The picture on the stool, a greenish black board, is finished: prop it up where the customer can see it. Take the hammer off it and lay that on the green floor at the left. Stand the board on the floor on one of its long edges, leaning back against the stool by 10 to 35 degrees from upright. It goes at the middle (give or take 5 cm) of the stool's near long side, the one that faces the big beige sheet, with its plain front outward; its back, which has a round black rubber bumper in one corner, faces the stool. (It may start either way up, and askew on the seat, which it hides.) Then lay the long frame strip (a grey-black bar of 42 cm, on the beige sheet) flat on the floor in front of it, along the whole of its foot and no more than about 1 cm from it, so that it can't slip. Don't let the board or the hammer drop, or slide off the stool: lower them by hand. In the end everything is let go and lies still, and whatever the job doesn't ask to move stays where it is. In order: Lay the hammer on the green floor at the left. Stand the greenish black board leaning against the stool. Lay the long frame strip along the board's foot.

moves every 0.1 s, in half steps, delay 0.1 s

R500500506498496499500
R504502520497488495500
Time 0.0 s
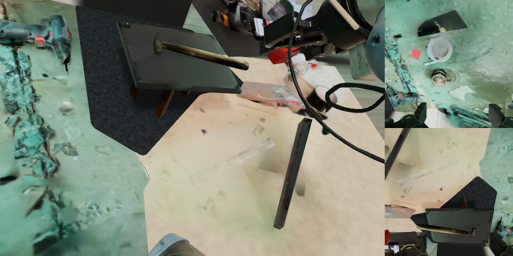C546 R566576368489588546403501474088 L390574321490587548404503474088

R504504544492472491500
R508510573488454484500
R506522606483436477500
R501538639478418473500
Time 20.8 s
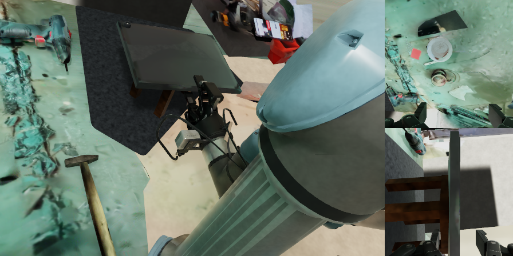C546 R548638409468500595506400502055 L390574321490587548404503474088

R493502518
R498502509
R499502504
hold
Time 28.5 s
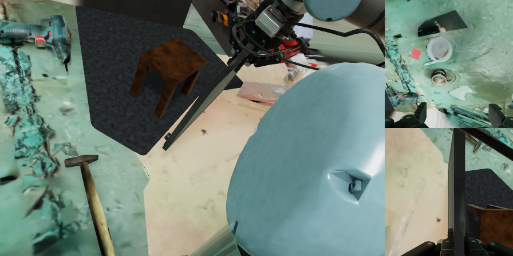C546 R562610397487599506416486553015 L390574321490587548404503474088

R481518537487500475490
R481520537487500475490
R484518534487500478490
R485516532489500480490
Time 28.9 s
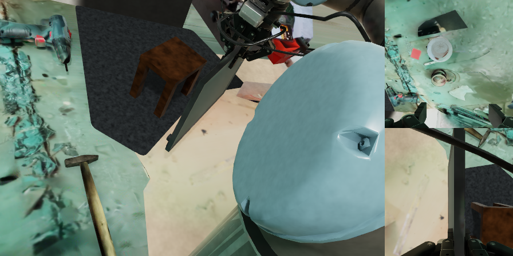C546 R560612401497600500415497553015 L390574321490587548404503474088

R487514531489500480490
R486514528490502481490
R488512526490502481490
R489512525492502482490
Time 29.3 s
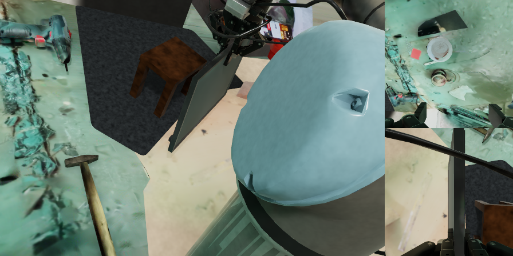C546 R558614405506600495416508553015 L390574321490587548404503474088

R490510523492500485490
R490510521493500486490
R493506518494500489490
R493506515495500490490
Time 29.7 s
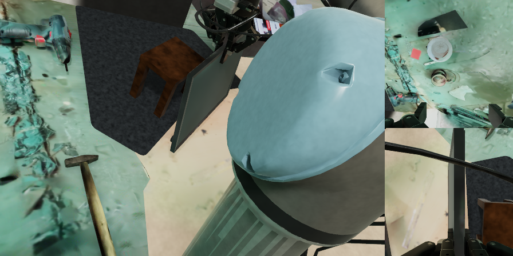C546 R557615407512599492416514553015 L390574321490587548404503474088

R494506513495500490490
R494506513495500490490
R494506513495500490490
R495504512495500490490
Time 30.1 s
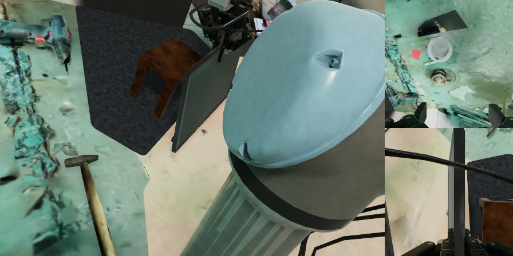C546 R556616409515598489417519553015 L390574321490587548404503474088

R495504512495500490490
R496502510497500492490
R496502510497500492490
R498502509498500493490
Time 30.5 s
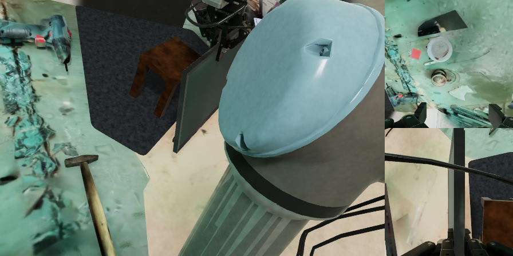C546 R555617410519597487418523552015 L390574321490587548404503474088

R498502509498500493490
R498502509497500495490
R498502509497500495490
R498502509497502495490
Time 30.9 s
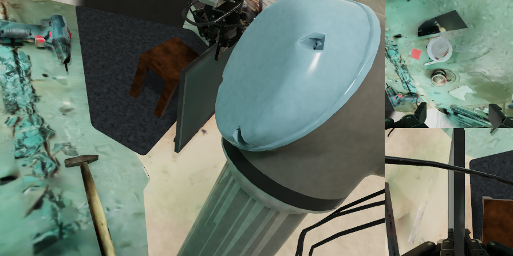C546 R555617411522597485418526552015 L390574321490587548404503474088

R498502509497502495490
R498502509497502495490
R496502507498500493490
R496502507498500493490
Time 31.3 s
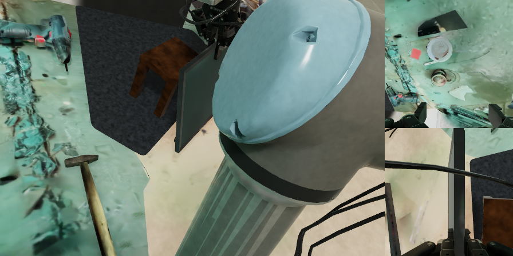C546 R554618412524596484419529552015 L390574321490587548404503474088

R498502506
R499500504
R499500504
hold
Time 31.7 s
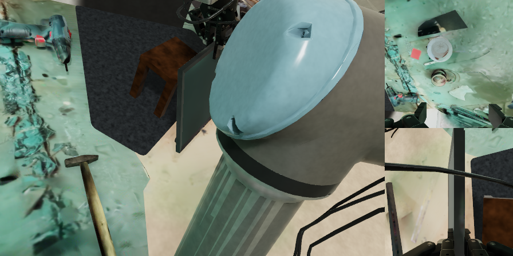C546 R554618412525595483420530551015 L390574321490587548404503474088

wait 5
R485522511
R456562533
R439584543
R446576538
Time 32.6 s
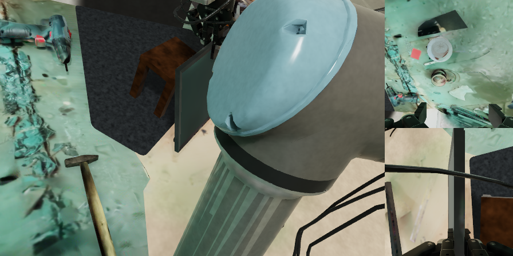C546 R552621414526595483420531551015 L390574321490587548404503474088

R461556527
R477532514
R489516506
R495508503
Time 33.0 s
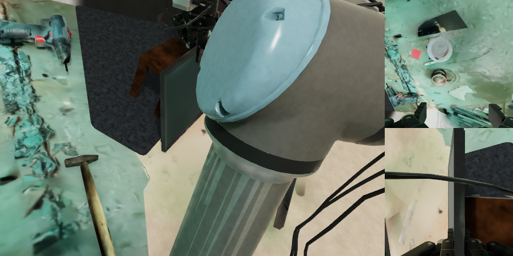C546 R547628418526595483420531551015 L390574321490587548404503474088

R497502500
hold
hold
R501500498
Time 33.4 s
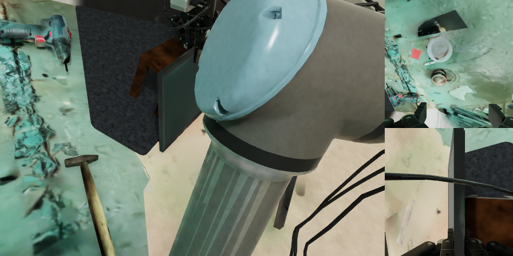C546 R546630418526595484420531552015 L390574321490587548404503474088

hold
R501502498
hold
R501504498
R501504498
R501504498
R501506498
R501506498
R501506498
R501506498
R503506500
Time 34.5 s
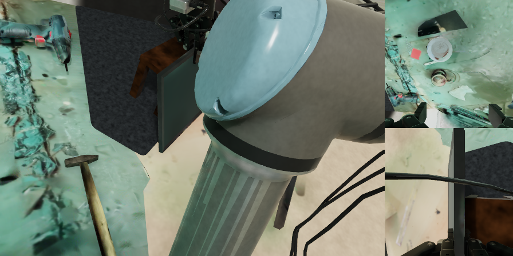C546 R546630418526595484420531552015 L390574321490587548404503474088

R503506500
R503506500
R501506498
R500500500
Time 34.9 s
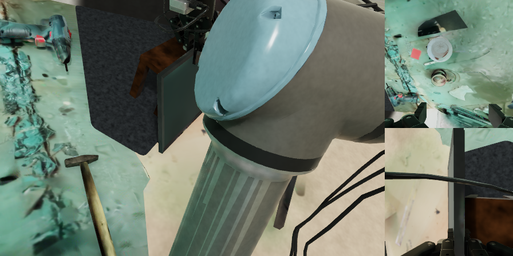C546 R546630418526595484420531552015 L390574321490587548404503474088

hold
R500498500
R500496500
R498494499
R498494499
R498494499
R498496499
R500496500500500500540
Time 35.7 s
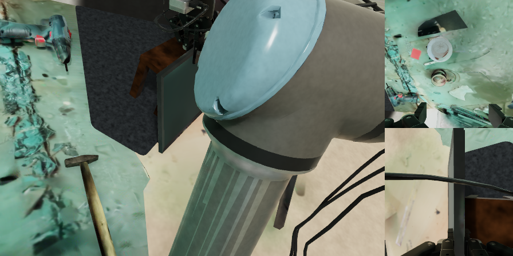C546 R546630418526595483420531551015 L390574321490587548404503474088

R500496500500500500540
R500496500500500500540
R500496500500500500540
R493464505500500500528
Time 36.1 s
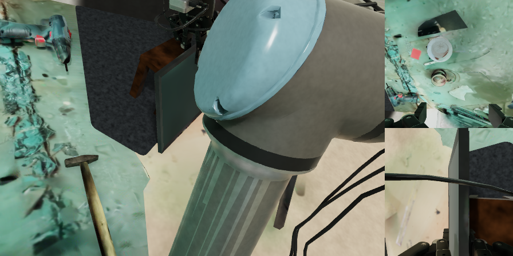C546 R546630418526595483420531551042 L390574321490587548404503474088

R485434511500500500513
R497406513
R509388514
R536386510
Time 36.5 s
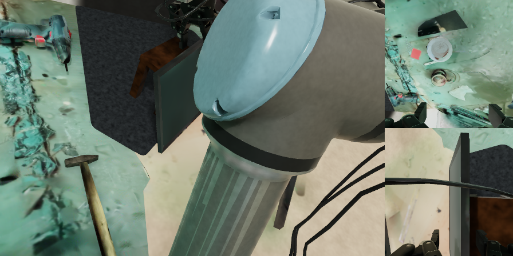C546 R545621419526595483420531551055 L390574321490587548404503474088

R557386507
R554414505
R543442503
R526468501
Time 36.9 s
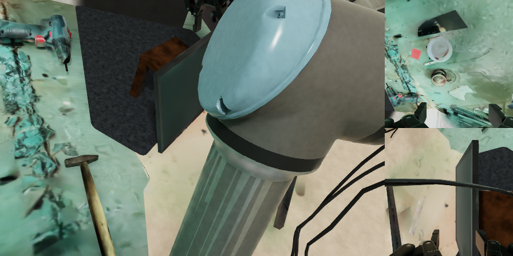C546 R550609420526595483420531551055 L390574321490587548404503474088

R516484500
R507494501
R504498501
hold
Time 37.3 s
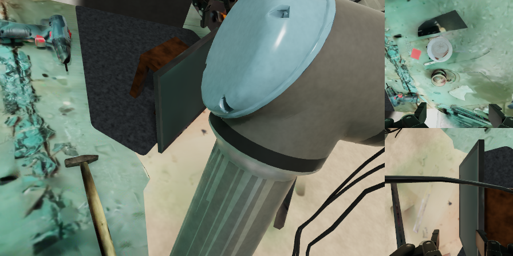C546 R552607420526595483420531551055 L390574321490587548404503474088

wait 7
R512508505
R545528521498498506500
R598558543495496512500
R665594564491494519500
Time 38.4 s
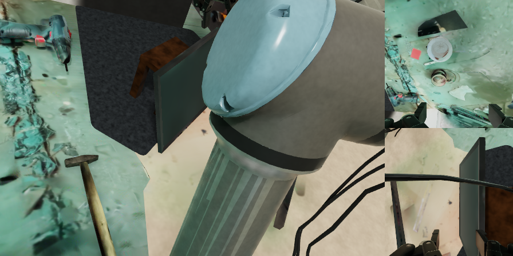C546 R554608421525595483420530551055 L390574321490587548404503474088

R731628576490492526500
R699610561492494522500
R743630555493492526500
R684598535496494520500
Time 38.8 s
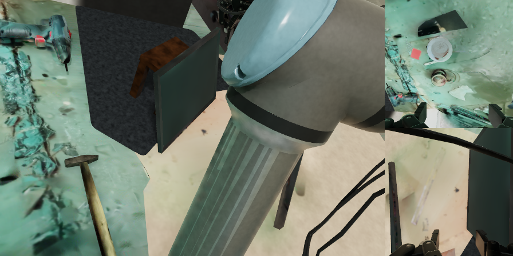C546 R575621429518596480416525548055 L390574321490587548404503474088

R730622528497492524500
R678594517497494519500
R729620505500492524500
R679592499500494518500
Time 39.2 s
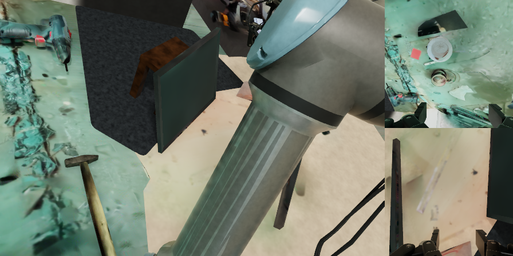C546 R603635433508597479412517545055 L390574321490587548404503474088

R723616484503492521500
R747628468506490524500
R703606470504492520500
R710608457507492519500
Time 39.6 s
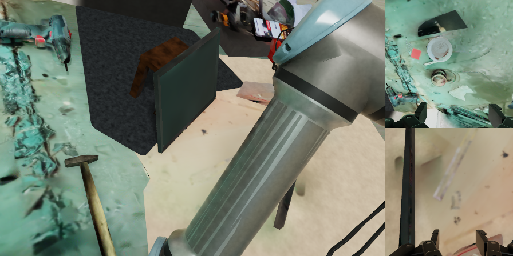C546 R629649432500598481410509542055 L390574321490587548404503474088

R687598453507492517500
R654582457507494514500
R611558467505496510500
R569536478503498505500
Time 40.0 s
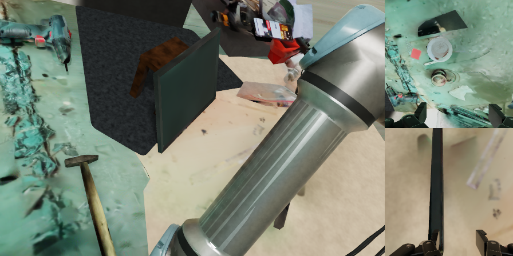C546 R650660427495598483408502539055 L390574321490587548404503474088

R537520487
R519510493
R510504495
R505502497
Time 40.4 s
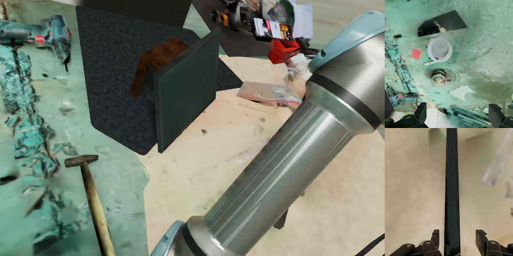C546 R654662425494598484408500539055 L390574321490587548404503474088

hold
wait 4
R500524497
R499570489
R500594484
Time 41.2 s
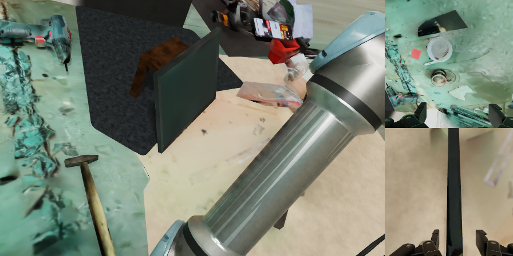C546 R654663425493598484408500539055 L390574321490587548404503474088

R499582486
R499560489
R501534493
R501518496
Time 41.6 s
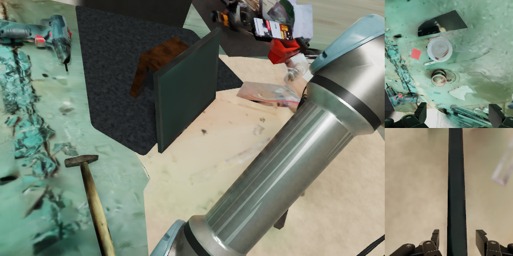C546 R654673423493598484408500539055 L390574321490587548404503474088

R500508497
hold
hold
hold
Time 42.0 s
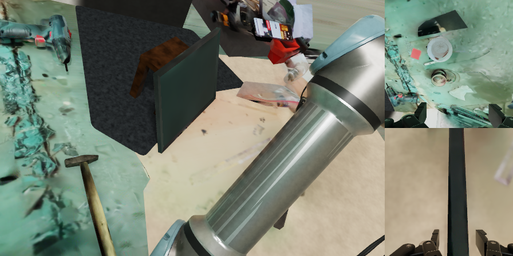C546 R654674423493598484408500539055 L390574321490587548404503474088

hold
R502498501500502500460
R502498501500502500460
R502498501500502500460
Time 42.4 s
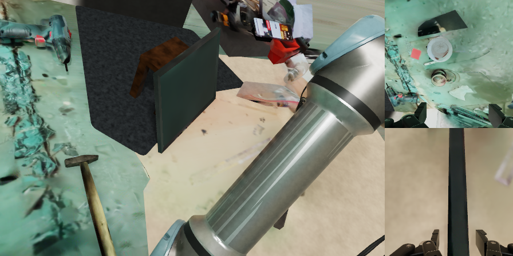C546 R654674423493598484408500539055 L390574321490587548404503474088

hold
R500498500500500500461
R499500502500500500474
R499500502500500500475
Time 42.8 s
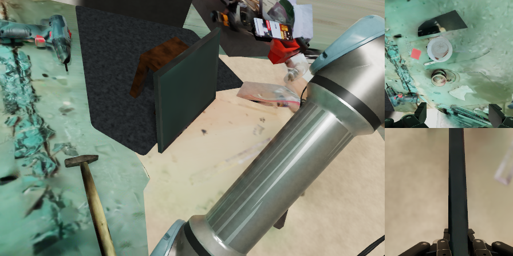C546 R654674423493598484408500540026 L390574321490587548404503474088

R499500502500500500475
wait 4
R500452500
R500404500
R500406500
R500420500
R500448500
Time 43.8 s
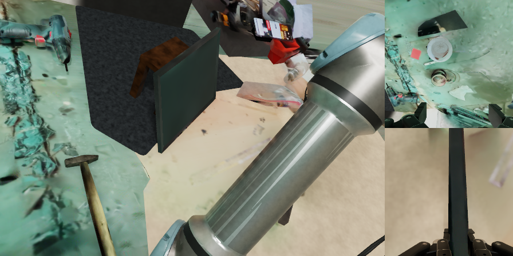C546 R654666423493598483408500540026 L390574321490587548404503474088

R500472500
R500484500
R501490498
R503492500
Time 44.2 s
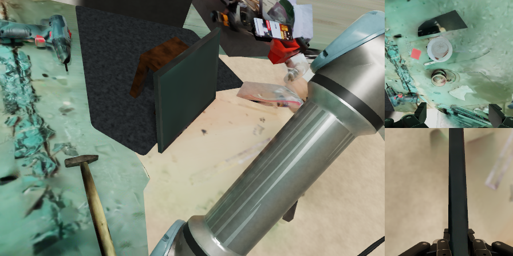C546 R654663423493598484408500540026 L390574321490587548404503474088

R503496500
hold
hold
hold
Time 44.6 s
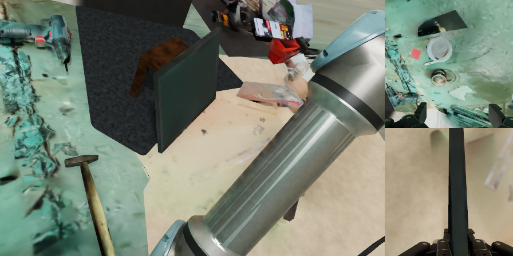C546 R654662423493598484408500540026 L390574321490587548404503474088

hold
R485502508
R440504530500504500490
R374508560502510501490
R300510586502516501490
R238514601502522501490
R277514579500518500490
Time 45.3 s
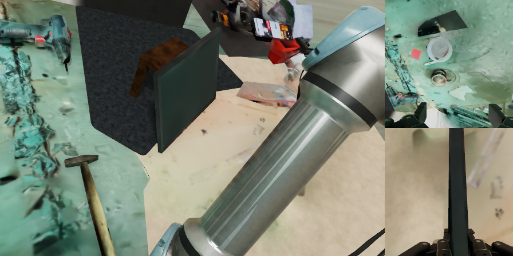C546 R642662429493599485410500543026 L390574321490587548404503474088

R253514574500520500490
R248514562499520502490
R300512544499516502490
R308512535499514502490
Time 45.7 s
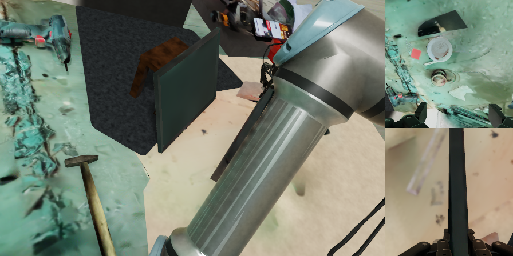C546 R610663440491599486414500551026 L390574321490587548404503474088

R348510522499510502490
R390508513499508502490
R430506508
R459506504
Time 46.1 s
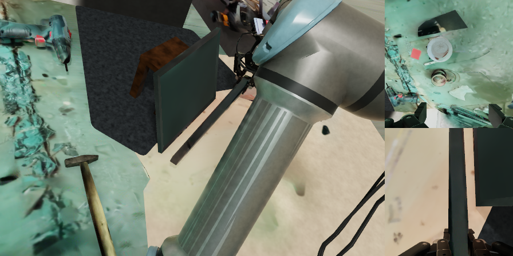C546 R593664443490599486416500555026 L390574321490587548404503474088

R477504502
R487504499
R493504499
R496504499
